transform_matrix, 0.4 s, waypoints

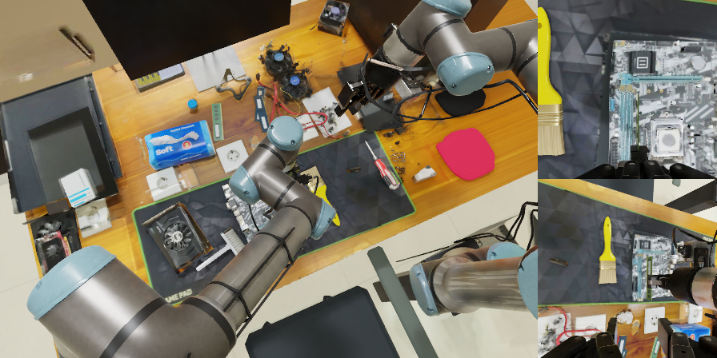R 468 -232 293, -2 48 -88, -5 87 48, 45. L 431 -37 67, -1 7 -100, -5 100 7, 3. Camera 126 109 1082, 30 -13 -95, -38 -92 0
right matrix: -0.998 -0.053 -0.024 0.468 -0.058 0.875 0.481 -0.232 -0.004 0.482 -0.876 0.293; gripper: 0.045
left matrix: -0.999 -0.049 -0.005 0.431 -0.049 0.996 0.069 -0.037 0.002 0.069 -0.998 0.067; gripper: 0.003

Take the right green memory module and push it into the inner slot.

right matrix: -0.998 -0.053 -0.026 0.469 -0.059 0.874 0.483 -0.232 -0.003 0.483 -0.875 0.292; gripper: 0.046
left matrix: -0.999 -0.044 -0.004 0.430 -0.044 0.996 0.074 -0.039 0.000 0.074 -0.997 0.055; gripper: 0.000
